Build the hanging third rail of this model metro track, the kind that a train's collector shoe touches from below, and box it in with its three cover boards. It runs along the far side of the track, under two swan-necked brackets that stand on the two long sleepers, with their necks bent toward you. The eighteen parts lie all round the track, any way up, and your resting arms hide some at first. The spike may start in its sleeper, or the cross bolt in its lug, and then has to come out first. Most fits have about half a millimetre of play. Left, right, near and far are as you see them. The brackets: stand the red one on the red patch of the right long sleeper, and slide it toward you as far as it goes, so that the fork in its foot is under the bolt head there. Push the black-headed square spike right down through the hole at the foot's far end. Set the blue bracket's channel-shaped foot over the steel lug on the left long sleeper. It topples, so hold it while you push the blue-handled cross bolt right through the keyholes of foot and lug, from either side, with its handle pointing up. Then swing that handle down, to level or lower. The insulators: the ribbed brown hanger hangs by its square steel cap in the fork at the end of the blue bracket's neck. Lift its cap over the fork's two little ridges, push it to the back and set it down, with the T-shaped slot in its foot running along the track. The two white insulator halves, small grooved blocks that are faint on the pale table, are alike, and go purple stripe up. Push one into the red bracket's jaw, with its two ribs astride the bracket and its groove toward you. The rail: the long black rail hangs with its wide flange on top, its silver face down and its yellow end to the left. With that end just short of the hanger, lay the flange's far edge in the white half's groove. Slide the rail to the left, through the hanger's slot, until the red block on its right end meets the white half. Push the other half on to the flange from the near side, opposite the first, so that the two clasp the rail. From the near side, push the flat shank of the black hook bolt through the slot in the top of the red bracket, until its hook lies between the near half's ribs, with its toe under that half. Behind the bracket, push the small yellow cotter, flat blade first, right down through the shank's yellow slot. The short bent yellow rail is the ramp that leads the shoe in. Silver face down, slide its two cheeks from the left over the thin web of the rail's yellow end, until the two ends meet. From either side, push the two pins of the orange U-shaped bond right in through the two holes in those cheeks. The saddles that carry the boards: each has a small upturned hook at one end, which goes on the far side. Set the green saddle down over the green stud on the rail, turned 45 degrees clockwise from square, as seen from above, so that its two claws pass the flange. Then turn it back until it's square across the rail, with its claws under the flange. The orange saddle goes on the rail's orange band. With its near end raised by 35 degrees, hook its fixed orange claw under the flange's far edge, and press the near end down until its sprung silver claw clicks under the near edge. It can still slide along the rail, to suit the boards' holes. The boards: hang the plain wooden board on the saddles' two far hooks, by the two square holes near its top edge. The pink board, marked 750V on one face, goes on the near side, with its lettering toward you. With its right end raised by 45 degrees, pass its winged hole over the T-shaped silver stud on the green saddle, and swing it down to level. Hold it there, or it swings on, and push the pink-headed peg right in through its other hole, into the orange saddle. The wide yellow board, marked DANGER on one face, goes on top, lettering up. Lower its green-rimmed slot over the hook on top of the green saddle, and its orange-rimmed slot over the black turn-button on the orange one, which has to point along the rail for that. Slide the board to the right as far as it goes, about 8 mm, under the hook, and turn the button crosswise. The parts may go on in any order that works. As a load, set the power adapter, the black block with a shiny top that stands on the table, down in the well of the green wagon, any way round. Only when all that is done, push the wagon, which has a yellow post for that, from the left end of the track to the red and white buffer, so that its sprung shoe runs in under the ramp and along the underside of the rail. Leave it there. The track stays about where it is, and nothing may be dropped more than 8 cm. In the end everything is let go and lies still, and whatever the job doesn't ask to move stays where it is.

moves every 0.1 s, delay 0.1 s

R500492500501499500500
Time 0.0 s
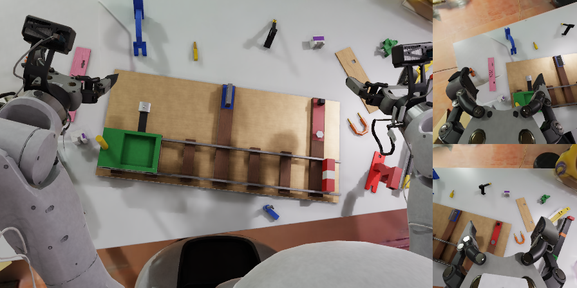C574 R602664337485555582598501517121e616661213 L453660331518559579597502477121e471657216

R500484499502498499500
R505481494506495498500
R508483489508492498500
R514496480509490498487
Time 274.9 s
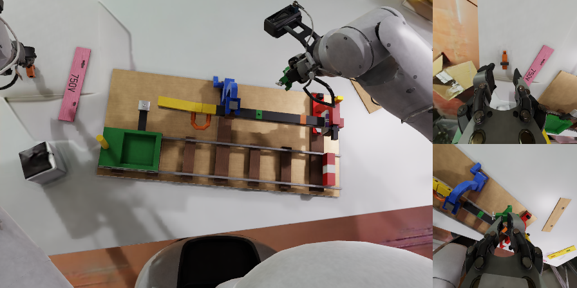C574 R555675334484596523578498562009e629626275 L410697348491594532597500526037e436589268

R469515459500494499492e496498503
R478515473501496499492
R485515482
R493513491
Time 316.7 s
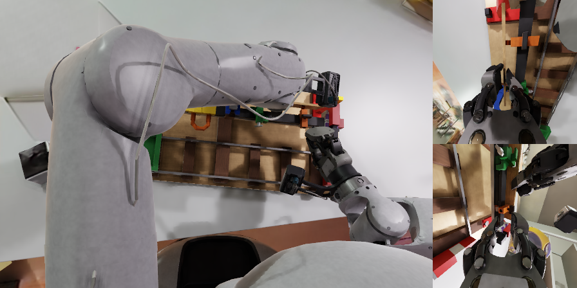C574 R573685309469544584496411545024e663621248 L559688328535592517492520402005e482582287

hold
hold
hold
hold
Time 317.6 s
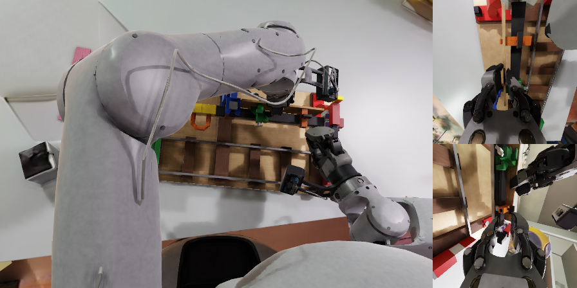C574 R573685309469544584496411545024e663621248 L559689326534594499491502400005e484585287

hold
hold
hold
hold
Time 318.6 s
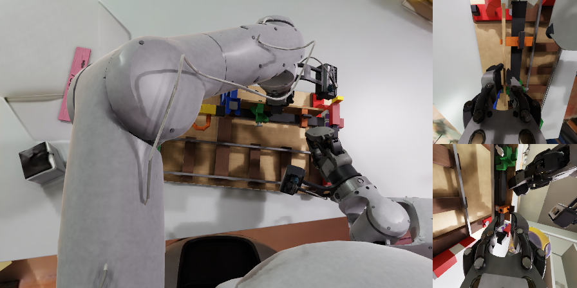C574 R573685309469544584496411545024e663621248 L559690326534594497491500400005e486587287

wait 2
L499500500501500500514
L499500500501500500510
L498496500500500500507
L497493502
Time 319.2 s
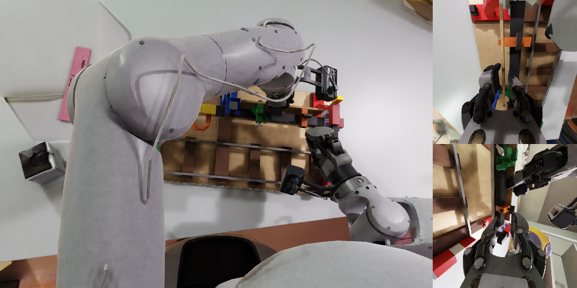C574 R573685309469544584496411545024e663621248 L559690325534594497491500400014e485587287

L495488502
L494484501
R498494498499500503500 L492481502
R496488497499500506500 L491481501500499500500
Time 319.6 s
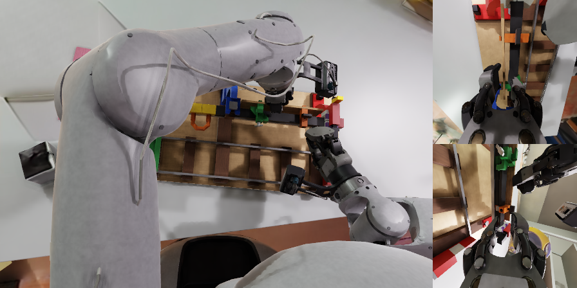C574 R573685308468545584497411546024e663621247 L557685325534594497491500400014e481582286

R493484498499500515500 L478478500498492501500
R489484498499499523500 L467474499497487501500
R487486497498498528500 L452479499496483501506
R485488497497498531500 L443485497495481502506
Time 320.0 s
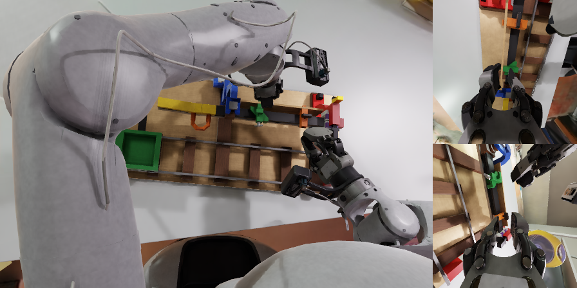C574 R567678306455535582520414547024e665620245 L547677325534594498505496400015e473576285

R484489497495498531500 L436494497495480503510
R481490497494497531500 L438498498495480503507
R479490497493496532500 L437504498494479503510
R478491497491495531500 L437506501495479503507
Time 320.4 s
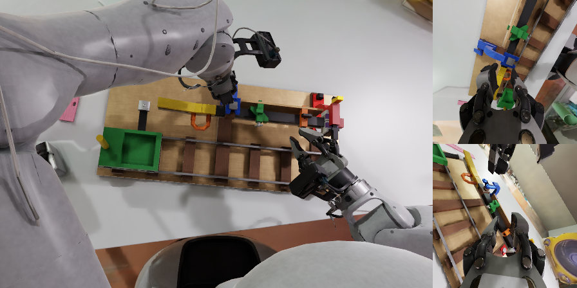C574 R558672304439515578555437555024e665622243 L521675325530595500534489407026e456571279

R478492498488496529500e491522490 L436509503495479504510
R477493498485496529500e489523490 L437510504495480505507
R478494498482498528500 L438512506495480505510
R477494498480499525500 L439513508495479505507
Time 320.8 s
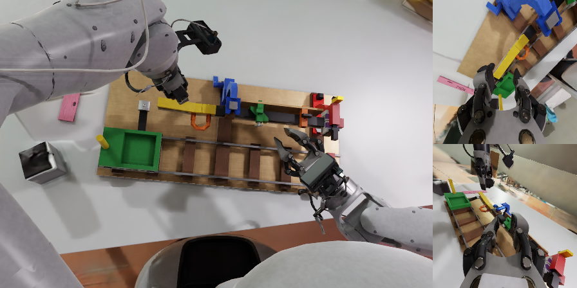C574 R549668303430499572570478568024e661630240 L496679326524597501560485422038e444572273

R475494498477502522500 L439517508496479506510
R475495499476504520500 L439520508496479507507e488516493
R472494498475507519500 L440522507496479507507e491519496
R472495499473510517500 L442523508497479506500
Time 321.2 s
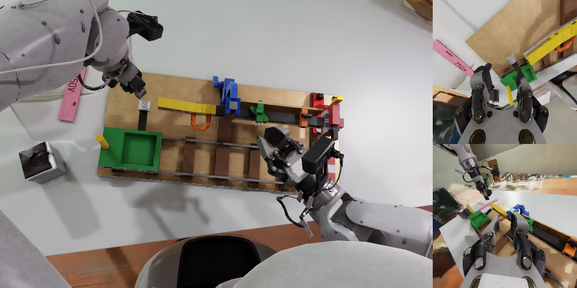C574 R538667303435503576573530561024e652640239 L468687331514599501584489448050e439578270

R467496499476511515500 L442525508497480506500
R465498500479512513500 L441527508497479507500
R465505504485508509500 L448528507497481507500
R467510510490506506500 L455529506497483507500
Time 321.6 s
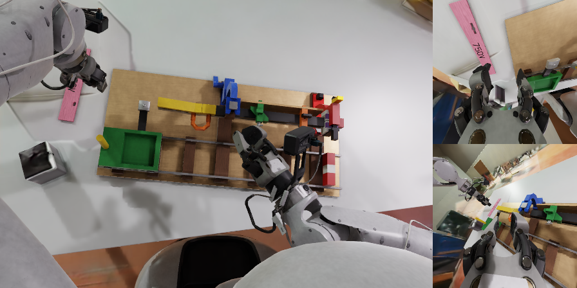C574 R527668304445516582573557538024e640650237 L447695335506600501596494472052e440585271

R476515514494504503500e468516494 L468524504498489504500
R483513514498502502500e477510495 L479520502499494502500
R492512512 L489515500500497501500
R495507509 L495512499
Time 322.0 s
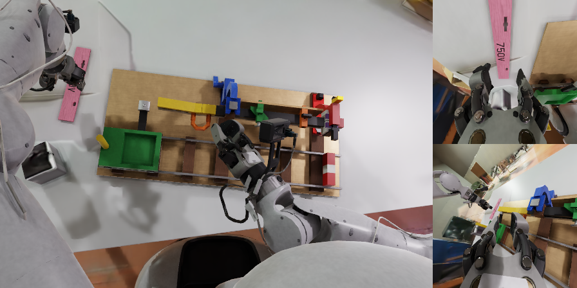C574 R518673309448519583572563531024e628656236 L434705337501600500599499486052e444595274

R498503506 L499506500
R500501504 L500502500
R500500502
R500500502
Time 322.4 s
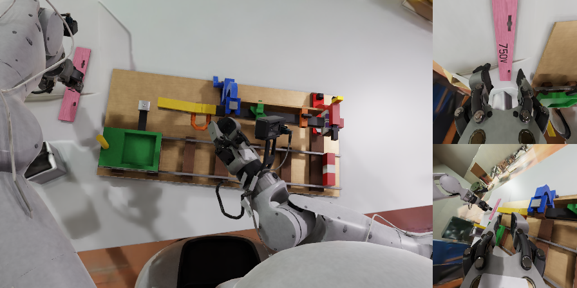C574 R517674310448519583572563531024e627656236 L434706337501600500599499486052e445597274

R501500502
R501501502
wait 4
L501508500
L501515500
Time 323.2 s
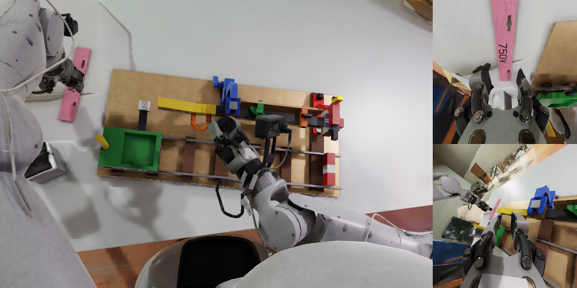C574 R517674310448519583572562530024e627656236 L434707337501600500599499486052e445598274

L500517499
L499515500
L499511500
L500508500
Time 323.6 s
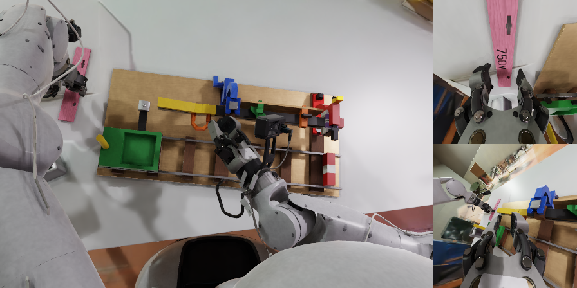C574 R517674310448519583572562530024e627656236 L435713337501600500599499486052e449604275

L499505501
L499504501
L499502500500499501460
L500501499500499501460
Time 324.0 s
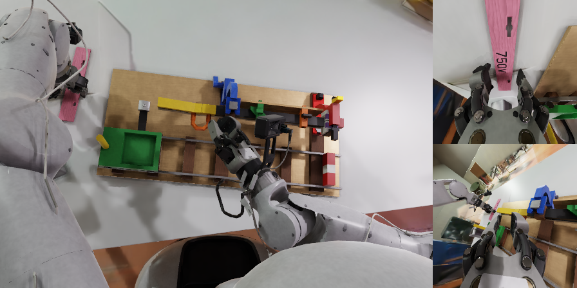C574 R517674310448519583572562530024e627656236 L434715337500600500599500486045e450606275

L501500499500501500462
L499500500500500500469
L499500500500500500469
L499500499500500500469
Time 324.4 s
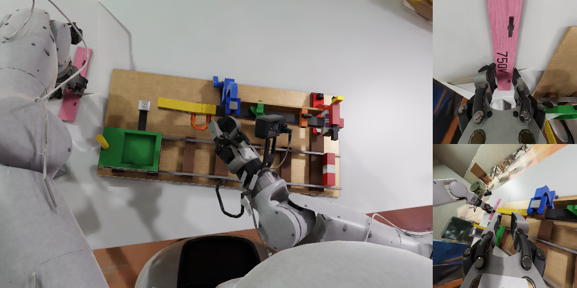C574 R517674310448519583572562530024e627656236 L435715337500600500599500486032e450606275

L499497499
L499494500
L499487501
L498482502
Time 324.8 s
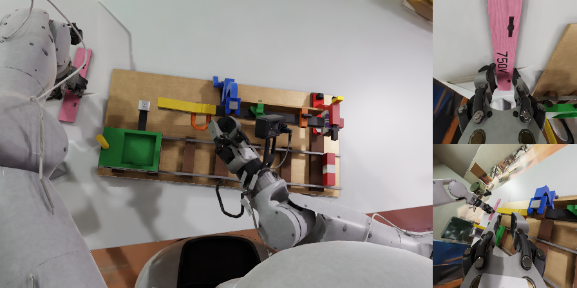C574 R517674310448519583572562530024e627656236 L435714337501600500599499486032e449604275

L498477502
L498474501
L499483502
L499493502
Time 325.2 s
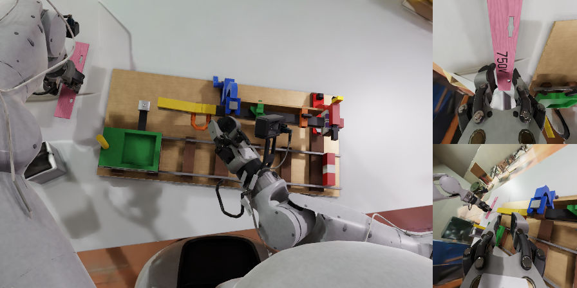C574 R517674310448519583572562530024e627656236 L435706337501600500599499486032e445597274

hold
L498498501
L498498501
L498498501
L498499501
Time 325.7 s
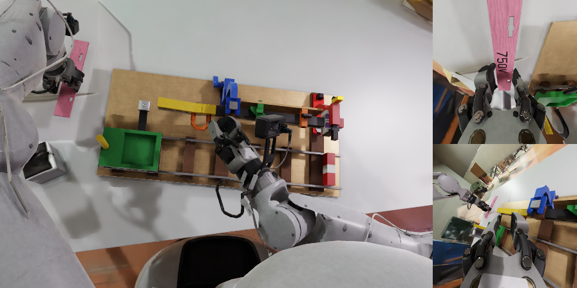C574 R517674310448519583572562530024e627656236 L435705337501600500599499486032e444596274

hold
hold
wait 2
R498501503499500500494 L502495500
R497501505499500500494 L504492500
